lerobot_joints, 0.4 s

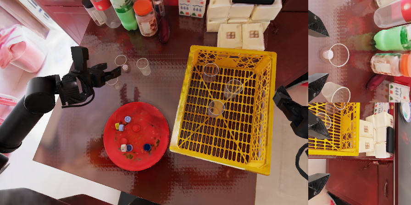R joints 12 -121 46 -129 -101 -36 -17, 418 -443 241, 79 0 -62, 0 -100 0, 70. L joints -1 37 -18 -121 60 46 40, 479 205 116, 73 -6 -68, -9 -100 0, 70. Camera 189 -183 722, 25 25 -94, 23 -95 -19
{"right_j1.pos": 12.5, "right_j2.pos": -121.1, "right_j3.pos": 46.0, "right_j4.pos": -128.8, "right_j5.pos": -101.0, "right_j6.pos": -35.6, "right_j7.pos": -16.7, "right_grip.pos": 68, "left_j1.pos": -1.1, "left_j2.pos": 37.4, "left_j3.pos": -17.7, "left_j4.pos": -120.8, "left_j5.pos": 60.1, "left_j6.pos": 46.1, "left_j7.pos": 40.2, "left_grip.pos": 68}

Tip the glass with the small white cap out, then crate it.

{"right_j1.pos": 12.5, "right_j2.pos": -121.1, "right_j3.pos": 46.0, "right_j4.pos": -128.8, "right_j5.pos": -101.0, "right_j6.pos": -35.6, "right_j7.pos": -16.7, "right_grip.pos": 68, "left_j1.pos": -2.1, "left_j2.pos": 36.8, "left_j3.pos": -18.7, "left_j4.pos": -118.7, "left_j5.pos": 58.8, "left_j6.pos": 45.4, "left_j7.pos": 39.0, "left_grip.pos": 89}
